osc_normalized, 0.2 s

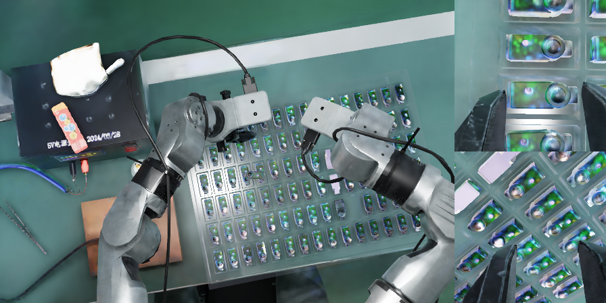R 269 -230 87, 2 -10 -99, 78 -63 8, 28. L 346 -72 20, 2 -56 -83, -100 -4 0, 32. Camera 142 -1 1101, 15 -3 -99, -17 -99 0

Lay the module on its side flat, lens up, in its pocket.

[0.000, 0.000, 0.000, 0.000, 0.000, 0.000, 0.32, 0.000, 0.000, 0.000, 0.000, 0.000, 0.000, -0.14]
